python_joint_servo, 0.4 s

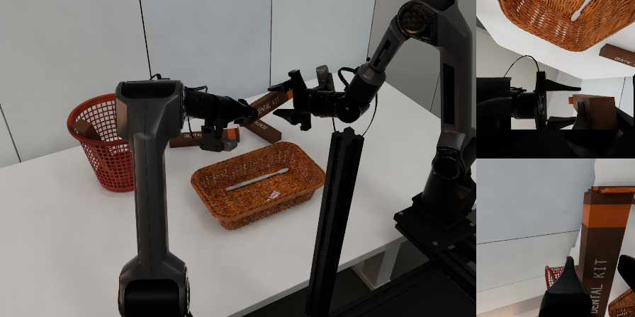R joints 15 111 -33 -1 -53 91, 400 -162 185, 87 34 -35, -34 -9 -94, 54. L joints -35 126 -82 -82 45 -91, 382 -71 184, 12 -86 -50, 88 33 -35, 24. Camera -431 415 829, 67 -38 -63, -49 -87 0
right.servo_j([0.258, 1.931, -0.572, -0.018, -0.917, 1.596])
right.gripper.move(0.054)
left.servo_j([-0.605, 2.195, -1.424, -1.439, 0.794, -1.586])
left.gripper.move(0.024)

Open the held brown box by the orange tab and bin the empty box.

right.servo_j([0.140, 1.781, -0.540, -0.173, -0.803, 1.665])
right.gripper.move(0.055)
left.gripper.move(0.020)
